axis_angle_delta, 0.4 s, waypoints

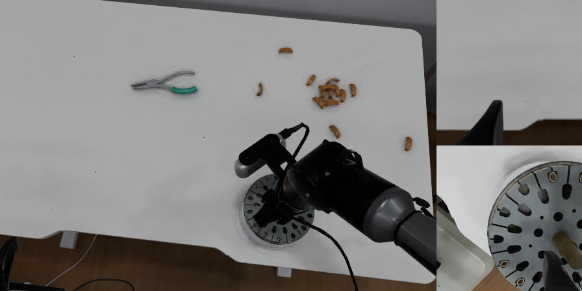R 223 -102 151, 5 4 -100, 68 -74 0, 31. L 90 322 279, 74 6 -68, 3 -100 -5, 100. Camera 84 -7 787, 33 4 -94, 12 -99 0

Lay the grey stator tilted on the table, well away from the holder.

right position: 0.1 0.0 -3.4; rotation: -0.70 0.71 -0.07 0.7; gripper: 3.2
left position: 0.0 0.0 0.0
